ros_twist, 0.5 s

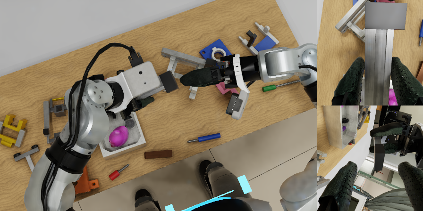R 292 -74 217, 28 91 -32, -14 37 92, 53. L 314 15 187, 13 -58 -80, -99 -2 -15, 29. Camera 85 78 951, 24 -10 -97, -38 -92 0

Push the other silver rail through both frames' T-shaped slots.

right_twist: {linear: {x: 0.007, y: 0.044, z: -0.005}, angular: {x: 0.01, y: 0.00, z: 0.00}}
right_gripper: {position: 0.036}
left_twist: {linear: {x: 0.000, y: -0.001, z: 0.000}, angular: {x: 0.01, y: -0.01, z: -0.01}}
left_gripper: {position: 0.000}
